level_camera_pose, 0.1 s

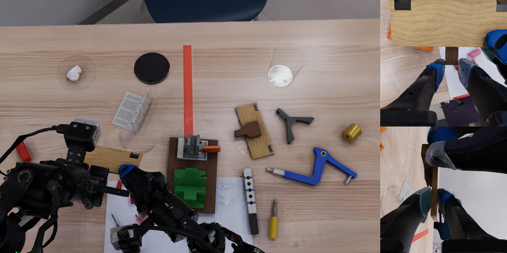R -118 673 156, -73 20 66, -3 -96 26, 6. L -161 670 138, 15 96 24, 97 -9 -21, 15. Camera 814, 0 94 33, 100 0 0
R471668289427520566497404526006 L460668284515596524597491479015

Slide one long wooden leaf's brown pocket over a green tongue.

R471668289427520566497404526000 L460668284515596524597490478026
